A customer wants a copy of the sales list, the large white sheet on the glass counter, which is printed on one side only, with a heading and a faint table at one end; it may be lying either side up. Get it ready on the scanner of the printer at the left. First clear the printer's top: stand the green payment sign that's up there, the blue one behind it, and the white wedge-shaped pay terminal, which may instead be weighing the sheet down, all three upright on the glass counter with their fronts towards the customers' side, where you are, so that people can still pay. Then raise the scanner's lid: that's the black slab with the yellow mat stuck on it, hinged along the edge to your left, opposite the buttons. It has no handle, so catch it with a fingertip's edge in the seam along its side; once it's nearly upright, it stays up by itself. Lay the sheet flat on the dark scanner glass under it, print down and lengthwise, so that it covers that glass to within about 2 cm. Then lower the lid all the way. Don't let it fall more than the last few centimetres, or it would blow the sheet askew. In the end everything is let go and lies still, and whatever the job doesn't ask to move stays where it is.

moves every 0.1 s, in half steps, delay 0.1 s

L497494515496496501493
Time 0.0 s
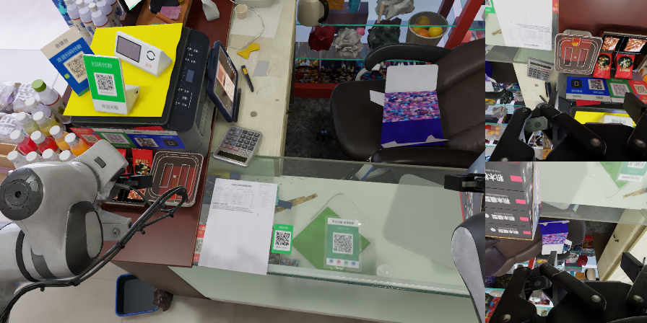C561 R599682331505587549400501507089e573639182 L417683341503588548400500505089e425639192

L494488530493490504493
L487470568485480507481
L483454604476468513487
L475444644470456521483
L468444670462448526492
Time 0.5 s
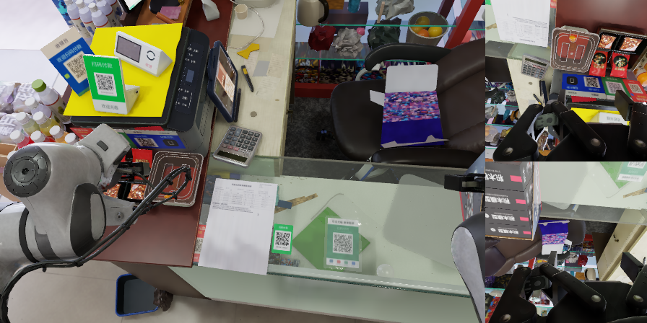C561 R599682331505587549400501507089e573639182 L416680348496590544400498496069e427631201

L468450690464442532494
L466454701469440537500
L469460706478438541500
L469464706485438546500
L471466706496440550500
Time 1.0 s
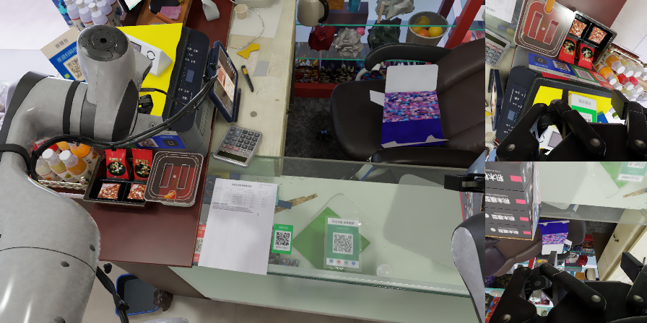C561 R599682331505587549400501507089e573639182 L411672377463590523410472466062e434613242

L473470708505444554500
L475476705515448554500
L477484705523452554500
L483492683526458548500
L490496661527464541500
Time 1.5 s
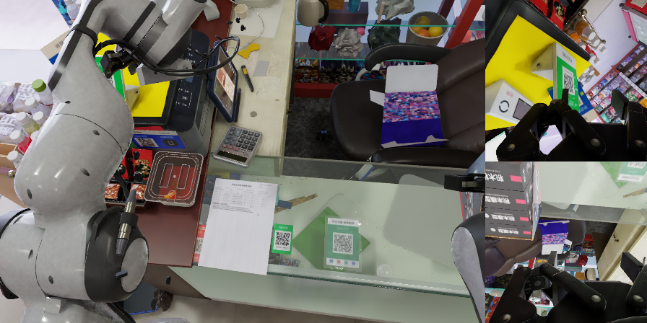C561 R599682331505587549400501507089e573639182 L405667411427568511441446440062e430619285

L494496622521472530500
L494492591517478523500
L497488556513484514500
L498484531509490506500
L499482515507492503500
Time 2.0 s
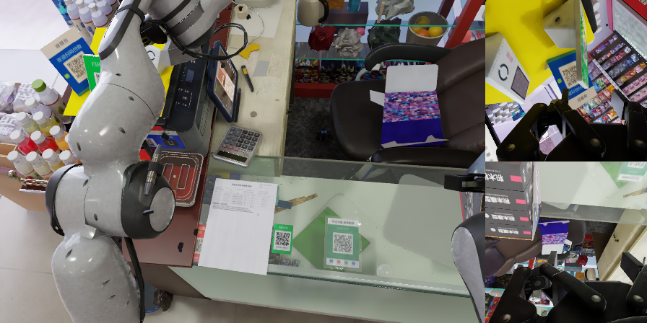C561 R599682331505587549400501507089e573639182 L404669430415552508459443429062e433634308

L499482506504494501500
L500484502502494502500
L502488502
L503494504
L503498504
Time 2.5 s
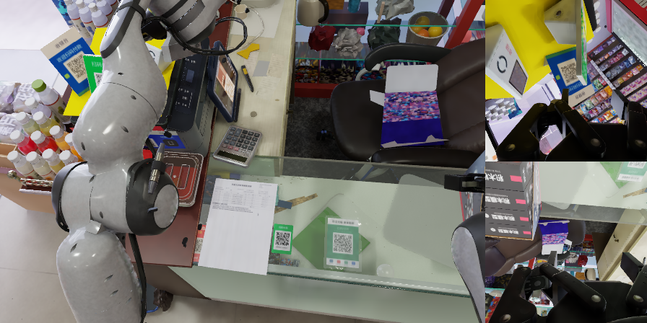C561 R599682331505587549400501507089e573639182 L404667430415552506461445427062e433636310

hold
hold
hold
hold
hold
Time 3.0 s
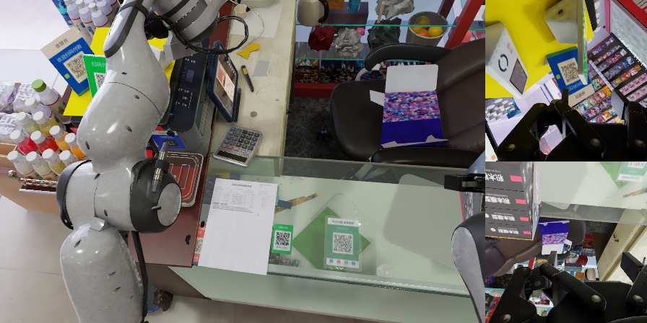C561 R599682331505587549400501507089e573639182 L404667431414551506462444426062e434637311

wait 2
L499512496
L498526492
L479552488
L459574482
L443582481
L432580477
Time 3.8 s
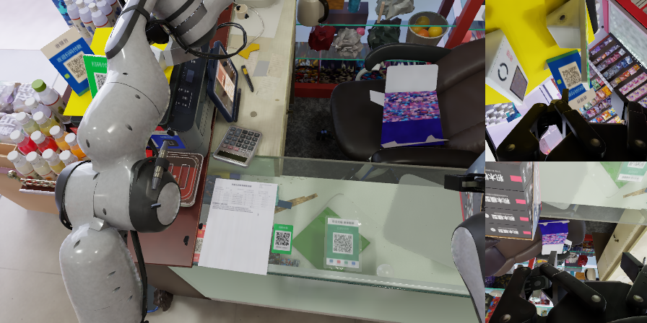C561 R599682331505587549400501507089e573639182 L402673431414550504463443427062e433637311

L442560475505504497500
L457544472505504497500
L478524474505504497460
L493512475505502497460
L500508480505502497460
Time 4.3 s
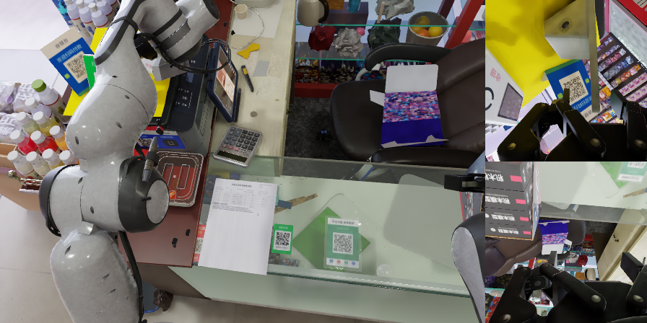C561 R599682331505587549400501507089e573639182 L392682430413550505463442427050e429635310

L501506484505502495460
L501508485505502495460
L501510485503502495469
L499510484501502496478
L501516485499502496487
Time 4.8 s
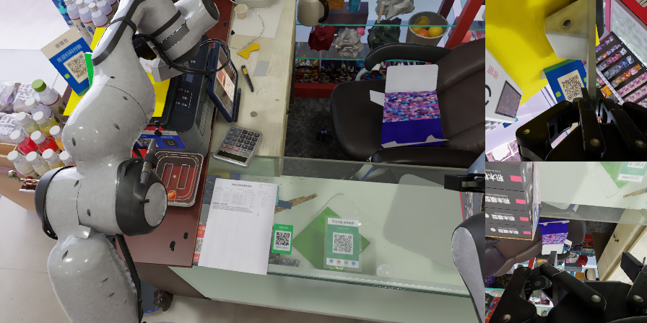C561 R599682331505587549400501507089e573639182 L392681429414550506462444426012e429633308

L502518489500500498490
L503518493498500498490
L501518496498498498490
L500518498
L500518500
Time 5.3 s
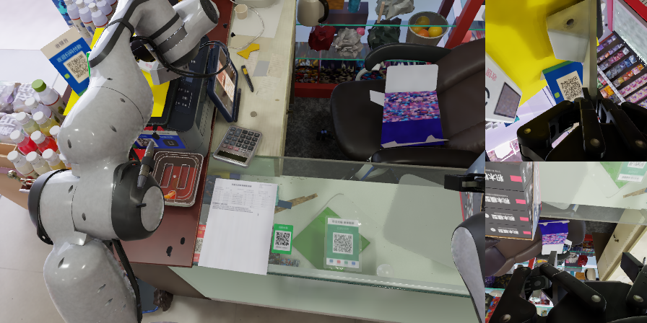C561 R599682331505587549400501507089e573639182 L392681427414550508461445426010e429631305

L500516500
L500516500
L500516500
L500516500
L500504498
L499492496
L498468492
L500446488
L500438488
L498434490
L496446493
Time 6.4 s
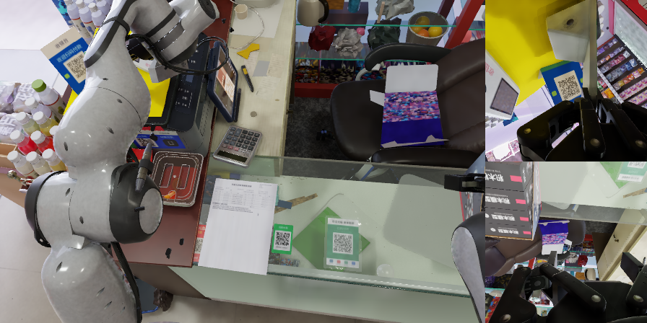C561 R599682331505587549400501507089e573639182 L393678426415552507461447425010e428630304

L497460496495500503490
L498470498493500504490
L496476501493500504490
L496476501493500504490
L496476501493500504490
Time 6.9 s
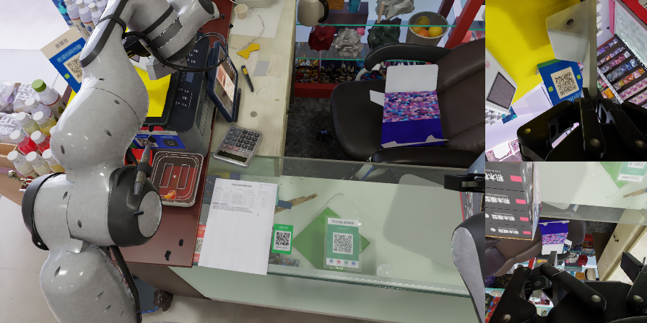C561 R599682331505587549400501507089e573639182 L393675425415553508460447425010e429629303

L498476502495500503490
L499478506
L502486508
L504496507
L504502507
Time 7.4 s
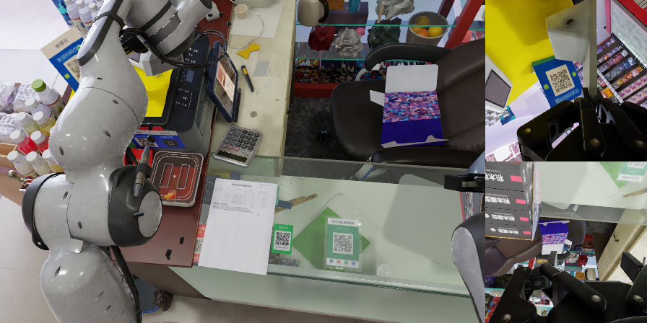C561 R599682331505587549400501507089e573639182 L392671425415552506461445427010e429629303

L501506506
L499506506
L497502505
L496498503
L498496500
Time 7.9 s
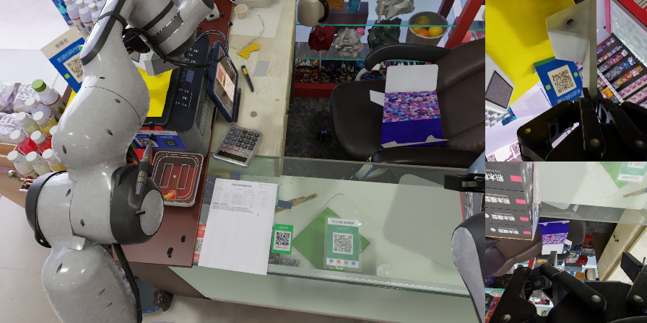C561 R599682331505587549400501507089e573639182 L392672425415552506461444427010e429629304

hold
hold
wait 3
L507498482502498498490
L515496464503496495490
L536494425504492491490
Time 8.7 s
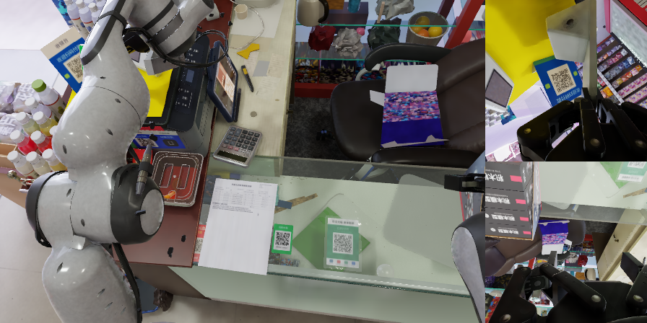C561 R599682331505587549400501507089e573639182 L392671425414552506461444427010e429629303

L552492387507490484490
L575494348508486480490
L586494321508484478490
L598504310506484480490
L604516309505484483490
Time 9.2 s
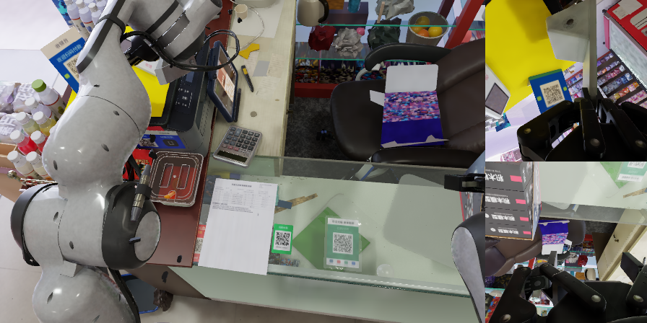C561 R599682331505587549400501507089e573639182 L403669409420560501462450422010e431622292

L612534318503484487490
L615548327502482489490
L621562342503484493490
L623568354501484496490
L626576368500484498490
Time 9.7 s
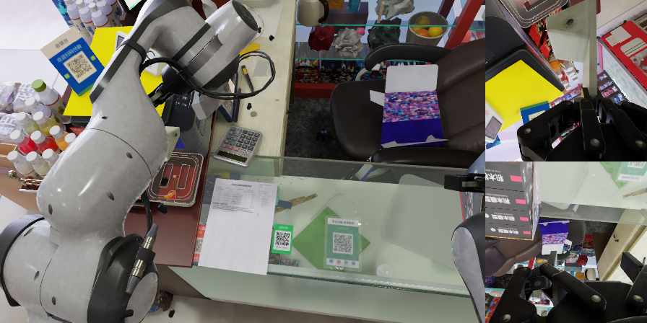C561 R599682331505587549400501507089e573639182 L426674380425566494466453419010e435615275

L628580376500484500490
L630584387498486500490
L634586395498486502490
L636592407497486505490
L640598414497486505490
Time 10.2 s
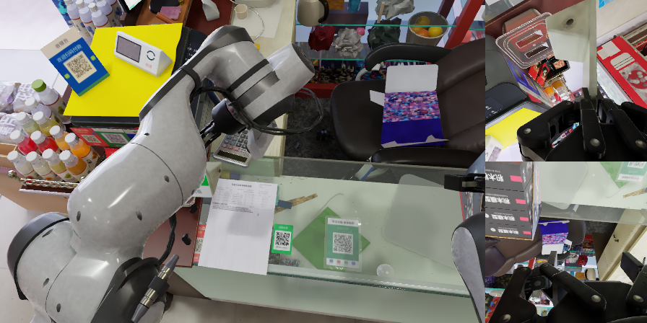C561 R599682331505587549400501507089e573639182 L455689359425565488472452417010e441616275

L641602422495488507490
L645602429495486507490
L648600437495486507490
L651600442495486507490
L654602446493486507490
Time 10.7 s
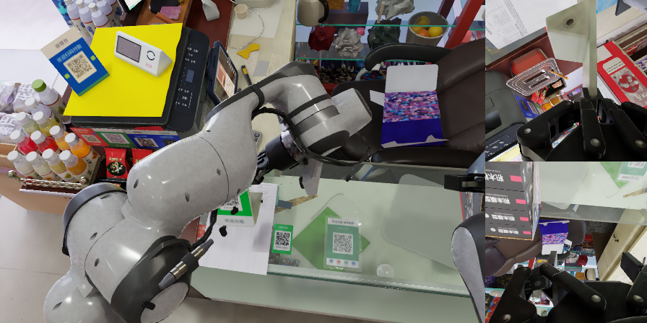C561 R599682331505587549400501507089e573639182 L478706347422561485477450417010e449622285

L657604447494486509490
L657604449494486509490
L657606451494486511490
L644614458494486509490
L633620462494486509490
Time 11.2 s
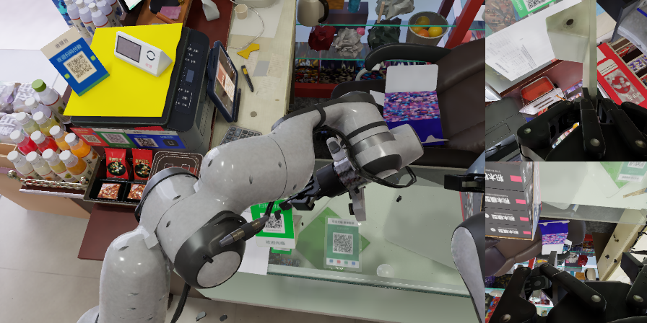C561 R599682331505587549400501507089e573639182 L505726337418555483482447417010e467640299

L600618471493486507490
L572610481495488505490
L545588489496488503490
L525566495498488500490
L516542499500490498490
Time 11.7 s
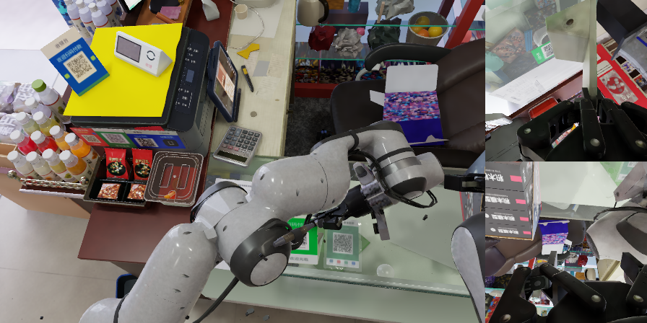C561 R599682331505587549400501507089e573639182 L520749333416550480487444418010e483662302

L512528500500492498490
L512518498499494496490
L513518495499494496490
L511518496499494496490
L511518496499496496490
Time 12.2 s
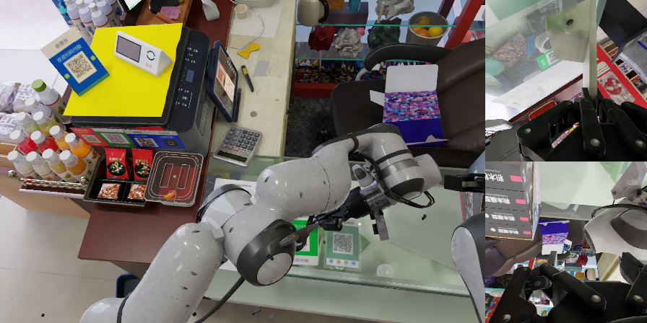C561 R599682331505587549400501507089e573639182 L520751333416550478488444418010e485666303

L511518494499496496490
L511518494499496496490
L511518496499496496490
L511518496499494496490
L511518496499494494490
L509518496499496494490
L509518494499496494490
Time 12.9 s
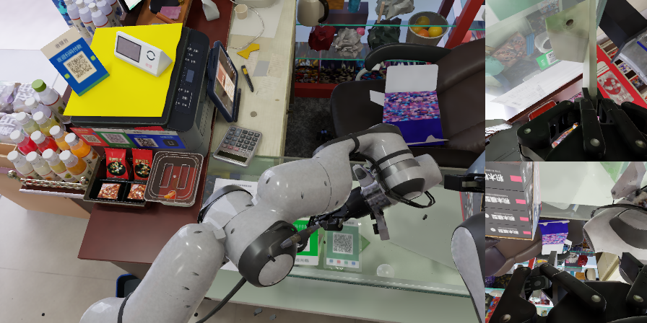C561 R599682331505587549400501507089e573639182 L520751333416549478489444418010e485666303

L509518494499496494490
L509518494499496494490
L509516496
L507516496
L507516496
L507516496501498496539
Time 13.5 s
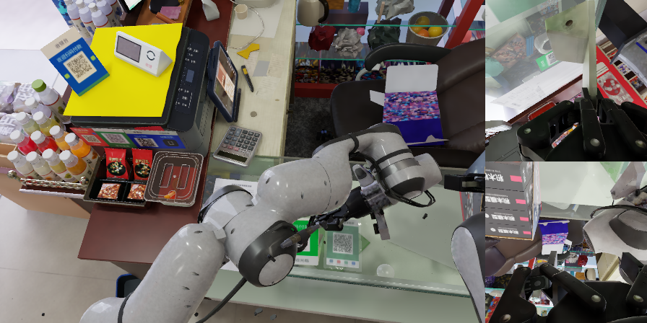C561 R599682331505587549400501507089e573639182 L520752333416549477489444418010e485667303

L507516496501498496539
L507516496501498496538
L499504496500498500529
L497492496500498502520
L498486500500498500511
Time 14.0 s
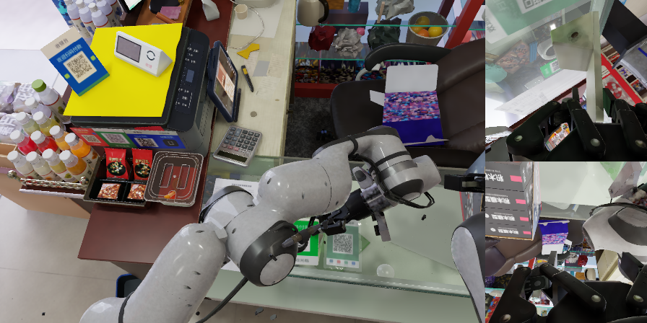C561 R599682331505587549400501507089e573639182 L522755333417551477489444418042e486668303

L498486500
L496486501
L494488499
L494488499
L493490497
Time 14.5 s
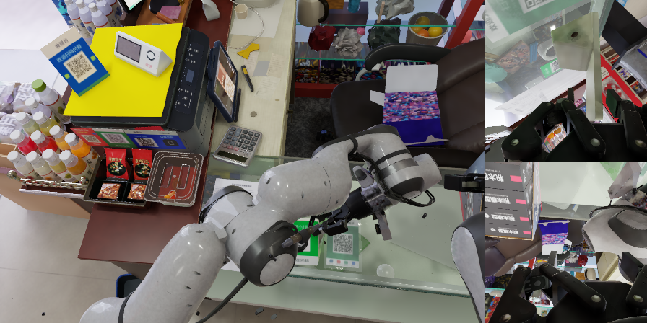C561 R599682331505587549400501507089e573639182 L522755333418552476489445417049e486668303

L494494499
L494496499
L494500499
L505488505
L517478511
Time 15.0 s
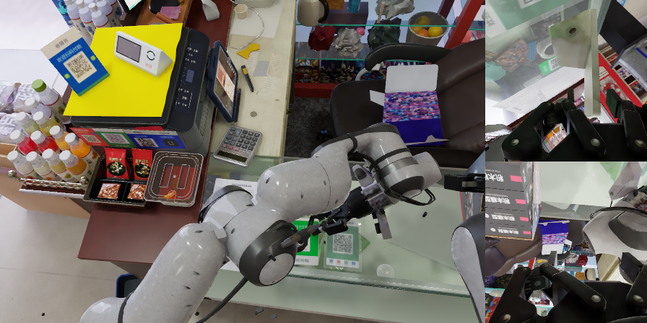C561 R599682331505587549400501507089e573639182 L522753333418551476490444417049e486667303

L532454528
L550434543
L531432559496502491509
L504440571495502485509
L455448587494498479521
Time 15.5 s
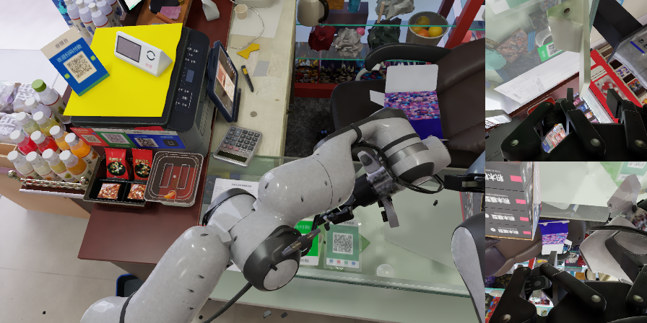C561 R599682331505587549400501507089e573639182 L525742338419553475490445417054e486667302

L415442603490496473513
L388436613491496467522
L374432610490498463513
L370432600492500463516
L372434592496504462510
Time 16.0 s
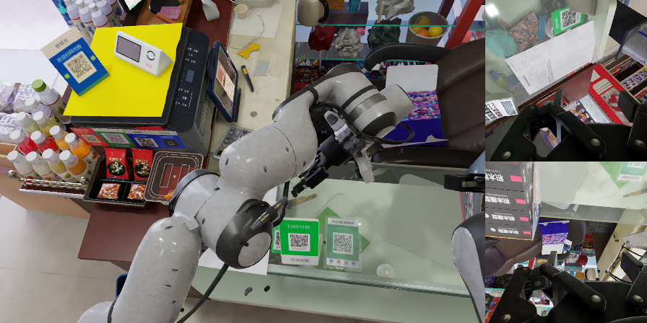C561 R599682331505587549400501507089e573639182 L509730358430564468485443419080e472655308

L377438589501506463507
L380442590503506463500
L382444592504508462500
L381448598506508462500
L382450602511508463500
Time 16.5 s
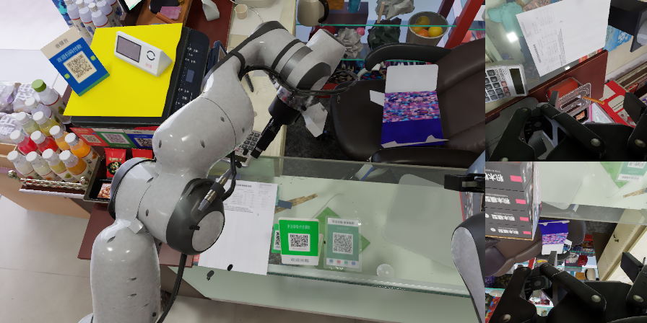C561 R599682331505587549400501507089e573639182 L485717378448578467475448418088e453639308

L385452605513510465500
L387454607515512466500
L390454610518512468500
L390456612522514469500
L391456616525514470500
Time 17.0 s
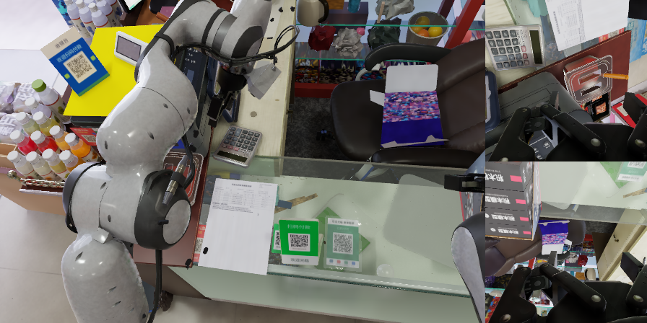C561 R599682331505587549400501507089e573639182 L458705400467591476464464414088e438632306

L392458622527514474500
L393458626528516476500
L394460632530516479500
L393462636533518483500
L394466640536518486500
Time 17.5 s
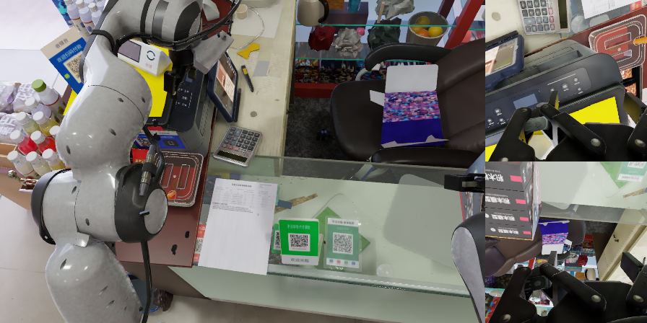C561 R599682331505587549400501507089e573639182 L436697418478597493457484411088e429631305

L393470645537518490500
L395476646536518495500
L396480648536518497500
L410486639532516497500
L422490626530514498500
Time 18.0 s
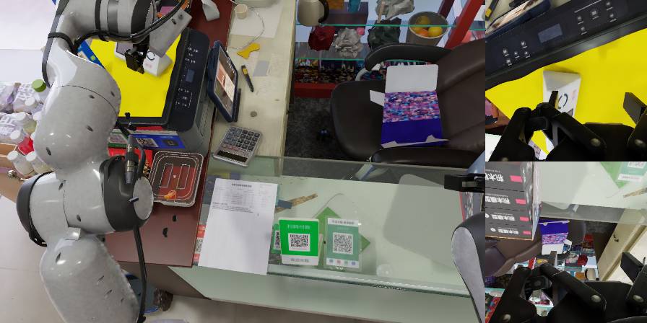C561 R599682331505587549400501507089e573639182 L413690440482597517451506413088e422634308

L446496603524514499500
L464500583518512500500
L486502560512510500500
L499504543506510501500
L505506534504508501500
